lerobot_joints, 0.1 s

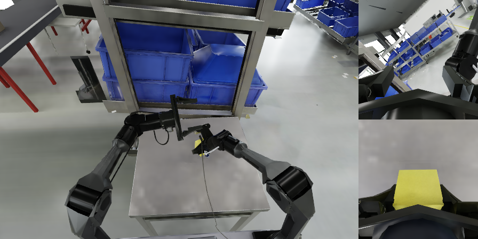R joints 30 103 -77 -1 38 7, 398 -76 70, 43 21 -88, -41 91 2, 57. L joints -20 99 -93 -91 61 -48, 355 -24 355, 15 -99 3, -77 -14 -63, 84. Camera -83 36 814, 67 0 -74, -3 -100 -3
{"right_j1.pos": 29.9, "right_j2.pos": 103.5, "right_j3.pos": -76.9, "right_j4.pos": -1.4, "right_j5.pos": 37.8, "right_j6.pos": 6.9, "right_grip.pos": 67, "left_j1.pos": -19.8, "left_j2.pos": 99.3, "left_j3.pos": -92.8, "left_j4.pos": -90.9, "left_j5.pos": 61.1, "left_j6.pos": -47.9, "left_grip.pos": 99}

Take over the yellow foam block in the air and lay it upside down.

{"right_j1.pos": 31.3, "right_j2.pos": 104.5, "right_j3.pos": -73.4, "right_j4.pos": -8.5, "right_j5.pos": 27.7, "right_j6.pos": 10.5, "right_grip.pos": 55, "left_j1.pos": -19.8, "left_j2.pos": 99.3, "left_j3.pos": -92.8, "left_j4.pos": -90.9, "left_j5.pos": 61.1, "left_j6.pos": -47.9, "left_grip.pos": 100}
